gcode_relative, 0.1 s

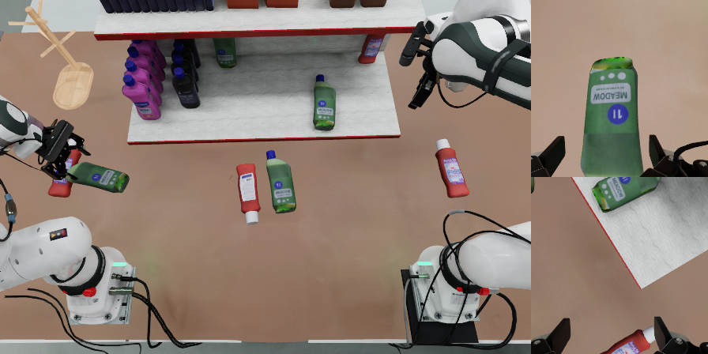R 431 -402 311, 0 -1 -100, 87 -49 0, 89. L 316 615 92, -16 -33 -93, -97 23 8, 88. Camera -94 15 1044, 36 0 -93, 0 -100 0

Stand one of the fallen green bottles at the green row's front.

T1 G91 G1 X0.0 Y0.0 Z0.0 A0.0 B0.0 C0.0 S88.3
T2 G91 G1 X0.4 Y-1.9 Z-3.7 A0.0 B0.0 C0.0 S88.6
